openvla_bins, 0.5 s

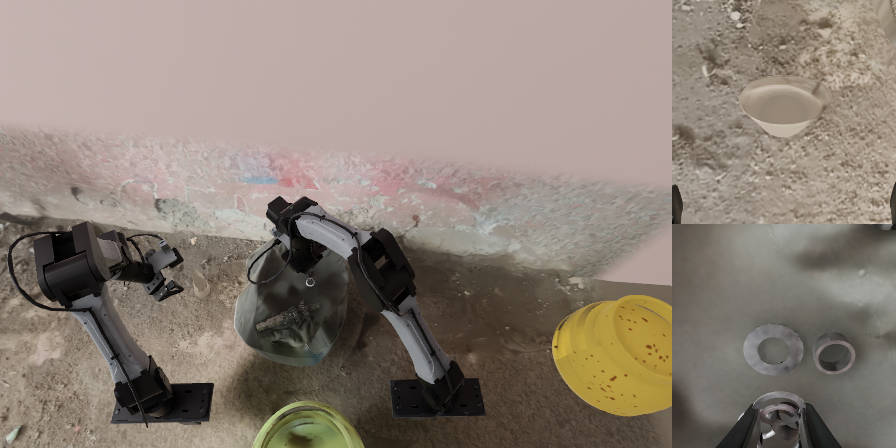R -79 118 1060, 0 57 82, 71 -58 40, 19. L -482 155 1154, 38 23 90, 61 67 -43, 97. Camera 1232, 3 -54 -84

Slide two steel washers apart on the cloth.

128 128 128 128 128 128 45 128 128 128 128 128 128 255
